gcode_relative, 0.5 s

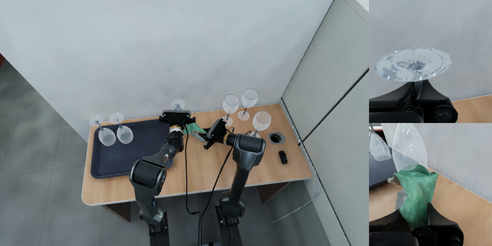R 385 -101 62, 58 70 -42, 77 -64 -1, 26. L 451 10 198, 97 -15 -19, -16 -99 0, 7. Camera -173 26 1047, 54 -4 -84, -11 -99 -3

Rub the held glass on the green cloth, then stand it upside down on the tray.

T1 G91 G1 X0.0 Y0.1 Z0.0 A0.0 B0.0 C0.0 S0.0
T2 G91 G1 X-2.6 Y-4.1 Z1.3 A-0.2 B0.1 C15.8 S0.0
